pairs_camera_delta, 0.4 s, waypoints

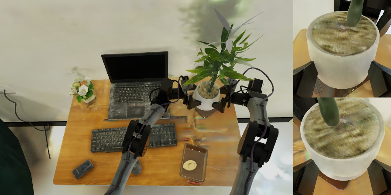R 342 1 1061, -85 -21 48, 44 -78 43, 83. L 271 -11 1068, 100 -9 -3, 6 85 -53, 87. Camera 1019, -8 -51 -86

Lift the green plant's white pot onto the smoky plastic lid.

R: position x=-31 y=+8 z=+2 rotation rx=+2.2 ry=-6.4 rz=-1.4 grip=-2 | L: position x=+11 y=+21 z=-13 rotation rx=+2.8 ry=+3.4 rz=+3.2 grip=-2
